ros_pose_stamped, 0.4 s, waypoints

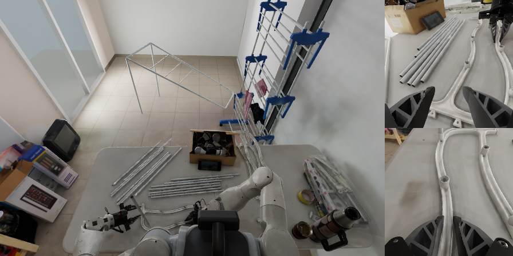R 211 107 12, -10 70 -71, 99 15 0, 15. L 245 392 77, 47 -73 -50, -87 -46 -15, 39. Camera -107 80 1196, 68 1 -74, 3 -100 1
right_pose: {position: {x: 0.2110, y: 0.1075, z: 0.0125}, orientation: {x: -0.602, y: -0.702, z: -0.250, w: 0.287}}
right_gripper: {position: 0.0148}
left_pose: {position: {x: 0.2451, y: 0.3917, z: 0.0770}, orientation: {x: 0.723, y: -0.478, z: 0.456, w: 0.200}}
left_gripper: {position: 0.0388}

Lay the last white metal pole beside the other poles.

right_pose: {position: {x: 0.2111, y: 0.1073, z: 0.0125}, orientation: {x: -0.602, y: -0.702, z: -0.249, w: 0.287}}
right_gripper: {position: 0.0000}
left_pose: {position: {x: 0.2364, y: 0.4060, z: 0.0925}, orientation: {x: 0.723, y: -0.387, z: 0.538, w: 0.194}}
left_gripper: {position: 0.0401}
